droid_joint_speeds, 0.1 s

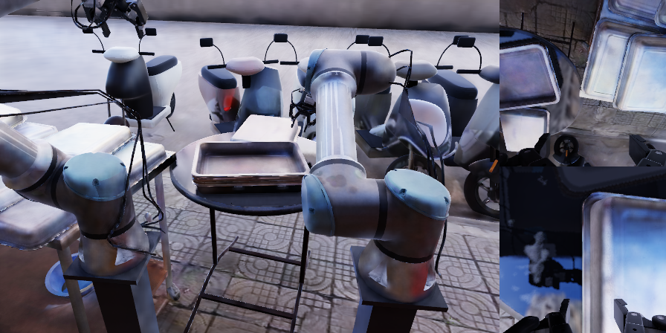R joints 89 -23 38 -105 -74 7, 871 -123 69, 0 27 -96, 14 95 27, 53. L joints 72 -127 112 -103 -81 -15, 372 376 514, 48 1 -88, 1 100 2, 88. Camera -578 -60 661, 87 9 -48, 11 -99 0

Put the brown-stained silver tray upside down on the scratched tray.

[0.03, -0.05, 0.08, -0.01, 0.00, -0.09, 0.40, 0.00, 0.00, 0.00, 0.00, 0.00, 0.00, 0.00]
